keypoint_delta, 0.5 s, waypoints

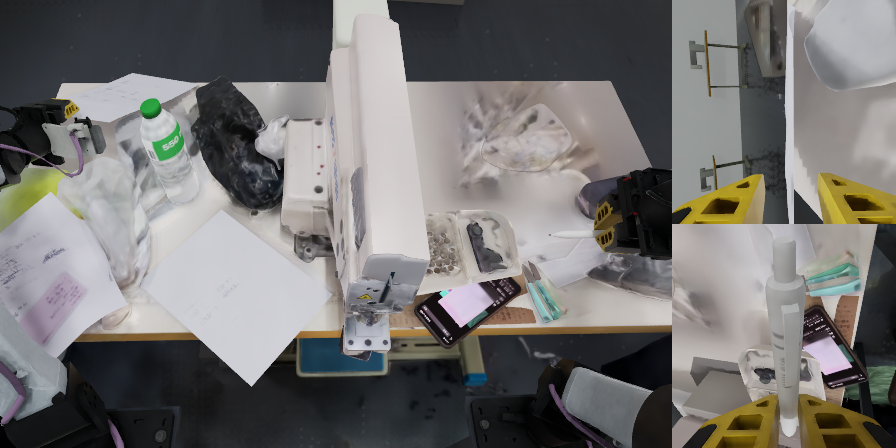R 351 501 298, -17 95 26, -2 26 -97, 9. L -447 608 581, 26 42 87, 5 89 -44, 28. Camera 706, 2 85 52, 100 -2 0

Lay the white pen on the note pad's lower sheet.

R424425485480466548486477563 L533418434494500503493500503
